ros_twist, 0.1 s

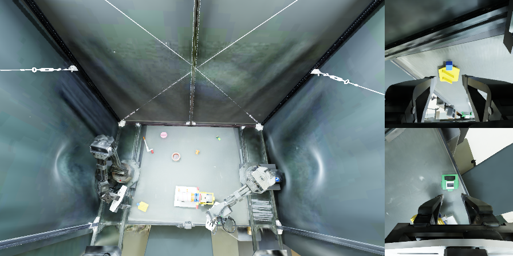R -261 -160 99, -13 -22 -97, -89 47 1, 47. L -188 385 67, -17 -47 -87, 94 -35 0, 38. Camera -196 16 1252, 43 -2 -90, 1 -100 3

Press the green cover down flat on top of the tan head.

right_twist: {linear: {x: 0.006, y: -0.006, z: -0.025}, angular: {x: 0.02, y: -0.01, z: 0.00}}
right_gripper: {position: 0.048}
left_twist: {linear: {x: 0.000, y: 0.000, z: 0.000}, angular: {x: 0.00, y: 0.00, z: 0.00}}
left_gripper: {position: 0.039}
